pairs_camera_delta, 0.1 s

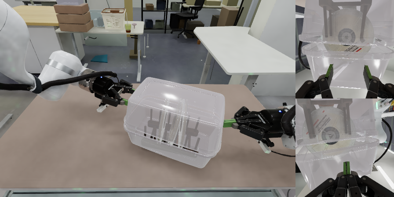R 254 80 521, -99 8 10, -3 60 -80, 0. L -51 1 617, 91 37 -21, 39 -55 74, 65. Camera 544, 2 -78 -62

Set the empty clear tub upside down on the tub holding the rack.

R: position x=-6 y=+0 z=+2 rotation rx=+0.1 ry=-0.3 rz=-0.1 grip=+1 | L: position x=+11 y=+3 z=-2 rotation rx=-0.2 ry=+0.5 rz=-0.1 grip=-1
